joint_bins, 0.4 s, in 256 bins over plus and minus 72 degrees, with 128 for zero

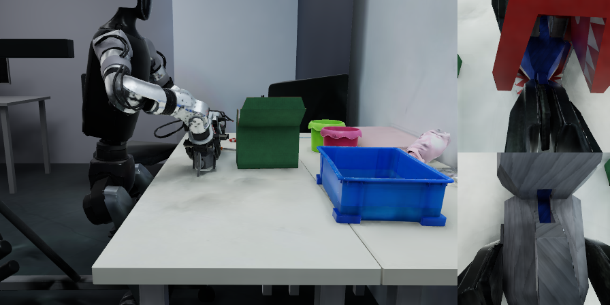R joints -35 -55 48 -15 21 29 42, 215 -53 33, 5 65 -76, 100 -7 0, 61. L joints -34 37 -47 26 -26 -19 -57, 221 8 32, -5 -93 -38, -100 5 1, 6. Camera 307 -1138 272, -2 98 -20, 100 2 0

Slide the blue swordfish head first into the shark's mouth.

128 128 128 128 128 128 128 155 128 128 128 127 128 128 129 0
